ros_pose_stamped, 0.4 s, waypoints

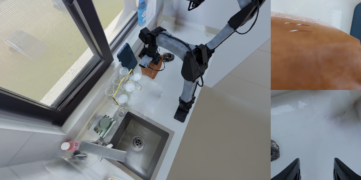R 244 -339 303, 41 -10 -91, -25 -97 -1, 42. L 344 92 154, 15 -1 -99, 99 1 15, 90. Camera 124 560 818, 27 -33 -91, -87 -49 -8
right_pose: {position: {x: 0.2440, y: -0.3387, z: 0.3029}, orientation: {x: 0.969, y: -0.126, z: 0.213, w: 0.023}}
right_gripper: {position: 0.0417}
left_pose: {position: {x: 0.3442, y: 0.0921, z: 0.1538}, orientation: {x: 0.702, y: 0.708, z: 0.050, w: 0.058}}
left_gripper: {position: 0.0896}

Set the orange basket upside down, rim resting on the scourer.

right_pose: {position: {x: 0.2441, y: -0.3386, z: 0.3030}, orientation: {x: 0.969, y: -0.126, z: 0.213, w: 0.024}}
right_gripper: {position: 0.0416}
left_pose: {position: {x: 0.3174, y: 0.0386, z: 0.2193}, orientation: {x: 0.748, y: 0.605, z: 0.158, w: 0.223}}
left_gripper: {position: 0.0823}
